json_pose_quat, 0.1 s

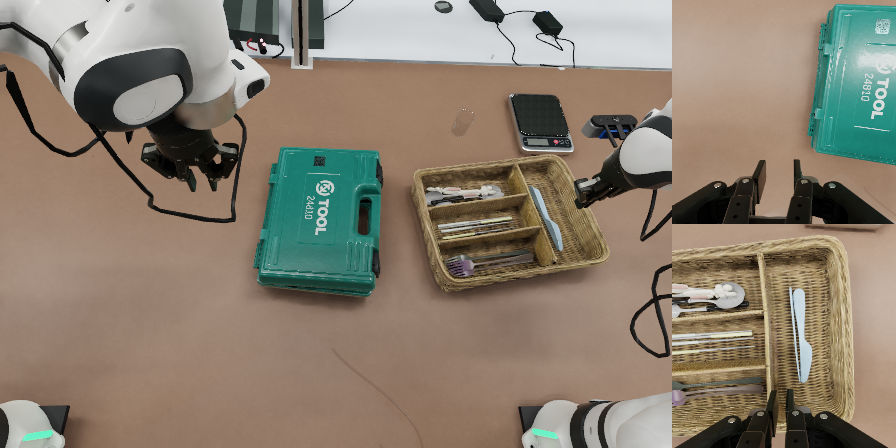R 436 -553 174, 4 1 -100, 17 -99 -1, 12. L 365 181 314, 0 0 -100, 4 -100 0, 30. Camera -2 2 903, 45 -5 -89, 0 -100 6
{"right": {"position": [0.436, -0.553, 0.174], "rotation": [0.005, -0.996, -0.084, -0.021], "gripper": 0.012}, "left": {"position": [0.365, 0.181, 0.314], "rotation": [0.000, -1.000, -0.018, -0.002], "gripper": 0.030}}

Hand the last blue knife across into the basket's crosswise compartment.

{"right": {"position": [0.399, -0.516, 0.215], "rotation": [0.001, -0.996, -0.083, -0.020]}}
